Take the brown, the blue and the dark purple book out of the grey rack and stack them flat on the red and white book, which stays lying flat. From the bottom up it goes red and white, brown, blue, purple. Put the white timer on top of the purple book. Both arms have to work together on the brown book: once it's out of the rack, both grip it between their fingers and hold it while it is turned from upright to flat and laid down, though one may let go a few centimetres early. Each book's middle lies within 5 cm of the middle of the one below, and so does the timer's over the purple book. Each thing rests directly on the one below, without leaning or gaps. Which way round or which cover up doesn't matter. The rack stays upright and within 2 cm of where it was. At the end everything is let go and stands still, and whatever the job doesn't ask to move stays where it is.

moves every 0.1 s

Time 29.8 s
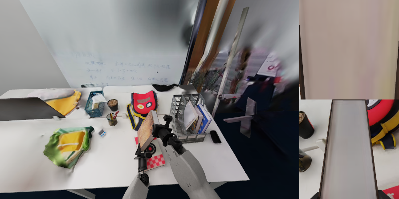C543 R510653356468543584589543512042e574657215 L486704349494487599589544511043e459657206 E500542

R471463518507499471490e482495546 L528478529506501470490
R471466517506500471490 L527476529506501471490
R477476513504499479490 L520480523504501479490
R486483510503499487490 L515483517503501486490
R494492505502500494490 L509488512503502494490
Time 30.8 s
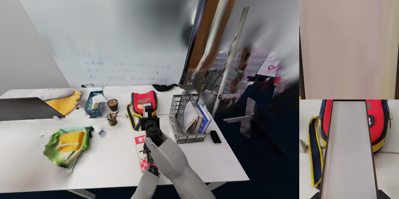C543 R498641361486547587599501516042e566655233 L498698358485485598599502515043e472657214 E500542

R501496501 L501491506
L501494504
L500495502
L500496501
L500496501
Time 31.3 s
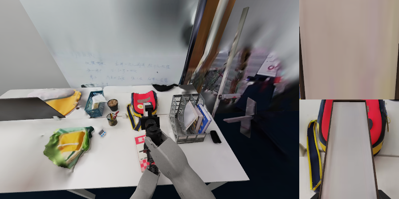C543 R498639362487545588599501515042e566655233 L498696360486485598599501514043e471657214 E500542

L500497501
L500497501
R503503498499500504490 L497500498500500503490
R507505496498499508490 L494502495500500507490
R516513490497499517490 L486507487498500517490
R524521486495499524490 L481512479496500524490
R528531481494499527490 L478515474495500527490
R528534480494499527490 L479515472495499527490
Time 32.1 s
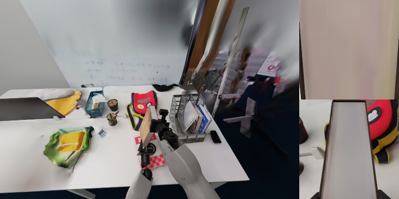C543 R509646359471542586592536513042e571657220 L489699353493485599592537512043e461657209 E500542

R527537480495498528490 L478511473495499528490
R525536480495498528490 L478507474496499528490
R523540480495498527490 L480505474495500528490
R520542479495498528490 L480505473495499528490e478494471
R516544478495498528490 L482502472495499528490e481493471
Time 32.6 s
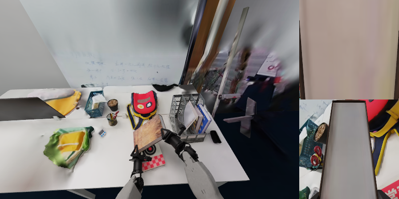C543 R524664351453528584562578509042e576657201 L480700343500490599562578508043e447655198 E500542

R514546478495498528490 L484502471495499528490
R511549478495498527490 L486501473495498527490
R508547479496498528490 L487498475496498528490
R504549479496498527490 L488497476496498527490
R501549479496498527490 L490497476496498527490
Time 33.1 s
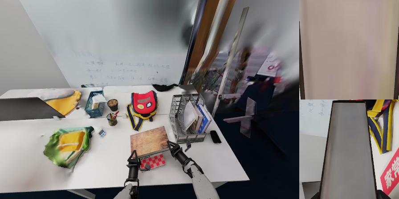C543 R532689342443508582517599502042e575656194 L477699332503499600516599500043e436652189 E500542

R498547483498498520490 L492508481497498520490
R496544488499498514490 L493518486498498513490
R495541495499498506490 L494531492499497506490
R497535501 L495534497500497502490
R498526503 L497530499501497500490
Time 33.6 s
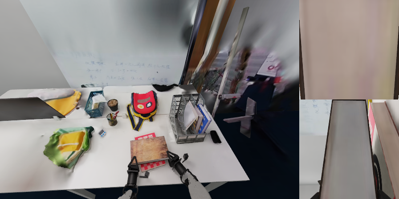C543 R531712337441502581499600497042e573656199 L475711327504504600498600496043e433651189 E500542

R498520503 L497524500502497500490
R497511503 L497515499502497499490
R497505502 L497510499501497499490
R498501502 L497505498
R497499500 L496504496
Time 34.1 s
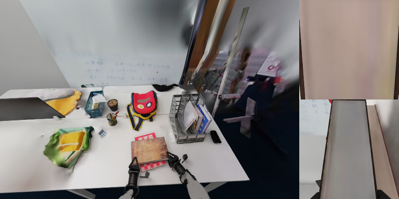C543 R532717338441500581499600499042e573657204 L476716328504502600498600498043e437653193 E500542

R497499499 L496504495
R497499499 L496504495
R497499499 L496504495
R497499499 L496504495
R498499499 L497503495
L497503496
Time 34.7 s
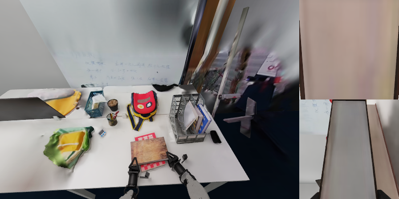C543 R531717338441500581500600500042e573657204 L475717328503502600499600498043e437653192 E500542

L498502497
L498501499
L498501499
L499501499
R500499500500500501517 L499501499500500501516
R500499500500500501517 L499500499500500501516
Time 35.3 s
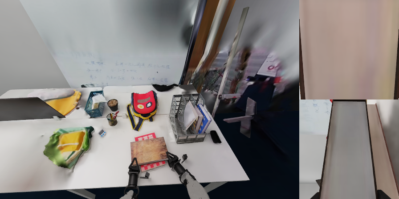C543 R531717338441500581500600500042e573657204 L475717327503502600499600498043e438653192 E500542

R500499500500500500515 L498500500500500501514
R503499502
R503499502 L499503499
R503499502 L499502499
R502500501
R503500499 L500500497
R504500496 L500500495
R508501491 L500502489
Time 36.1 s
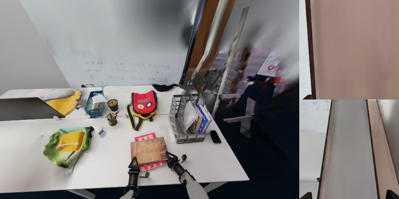C543 R530717337440499580499600500057e573657203 L475716327502501600500600499056e438653192 E500542

R511502486 L499503484
R513503481 L499504478
R517503480 L499503476
R518503479 L498499466
R518503479 L498496457500499500500e497488463
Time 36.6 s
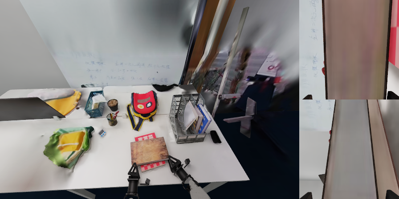C543 R534717330440498580499600501057e575656197 L476716318502500600500600500056e437651185 E500542

R528500471500501498500 L491474469500493491500e502487458
R538496464501501496500 L486451485500487482500
R552485484505505484500 L483438508502483475500
R559474511510508472500 L481438522503481473500
R560460531514508469500 L470464533502479471506
